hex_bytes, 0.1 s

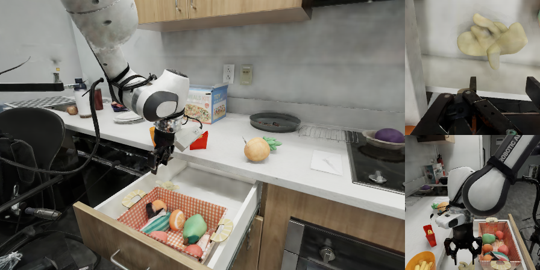R -159 378 668, -25 96 13, -39 2 -92, 64. Camera 551, 0 36 93, 100 1 0

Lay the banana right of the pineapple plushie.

806800801800800800488
